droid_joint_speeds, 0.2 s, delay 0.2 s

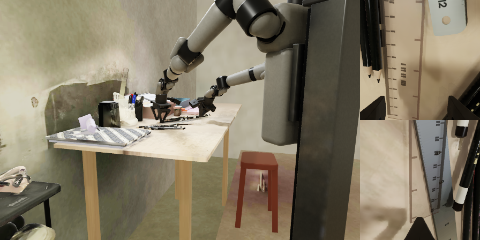R joints -44 6 -46 -51 -40 19 -41, 654 -70 27, 51 8 -85, 85 12 52, 0. L joints -49 9 -35 -43 -39 23 -64, 623 192 31, 17 3 -98, -97 -16 -17, 46. Camera -612 684 268, 88 -43 -18, -44 -90 0

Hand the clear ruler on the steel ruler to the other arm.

[0.01, -0.09, 0.12, 0.18, -0.14, -0.15, 0.04, 1.00, 0.00, 0.00, -0.02, 0.00, 0.02, 0.02, -0.05, 0.50]
